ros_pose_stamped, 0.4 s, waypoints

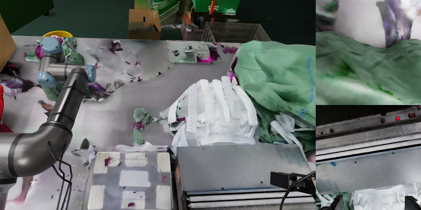R 372 -314 422, 48 -2 -88, 2 100 -1, 88. L 925 533 64, 29 17 -94, -50 87 0, 87. Camera 149 21 902, 64 1 -77, 11 -99 8
right_pose: {position: {x: 0.3721, y: -0.3144, z: 0.4220}, orientation: {x: 0.006, y: 0.969, z: -0.008, w: 0.247}}
right_gripper: {position: 0.0876}
left_pose: {position: {x: 0.9252, y: 0.5335, z: 0.0643}, orientation: {x: -0.253, y: 0.952, z: 0.044, w: 0.165}}
left_gripper: {position: 0.0873}

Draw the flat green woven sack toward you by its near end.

left_pose: {position: {x: 0.9263, y: 0.5332, z: 0.0636}, orientation: {x: -0.253, y: 0.952, z: 0.044, w: 0.167}}
left_gripper: {position: 0.0476}
